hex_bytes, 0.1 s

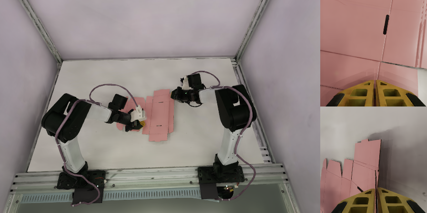R 75 848 595, -62 67 41, 76 65 9, 0. L -81 885 439, 76 65 4, 10 -6 -99, 0. Camera 900, 1 85 53, 100 -1 0

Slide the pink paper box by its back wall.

7F180780A7FB800808FFF80080080080A8017F8FFF
